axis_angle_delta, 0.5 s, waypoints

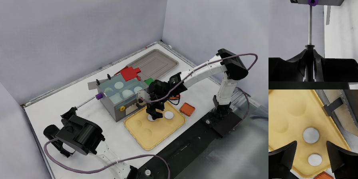R 223 -5 64, 30 39 -87, 80 -60 1, 77. L 458 352 115, 56 -83 -3, -5 0 -100, 18. Camera -154 415 903, 52 -39 -76, -61 -80 0

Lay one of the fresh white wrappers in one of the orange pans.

right position: -0.1 0.1 0.2; rotation: 0.22 0.41 0.88 0.4; gripper: 7.8
left position: -0.3 -0.2 -0.6; rotation: -0.50 0.79 -0.35 1.2; gripper: 0.0
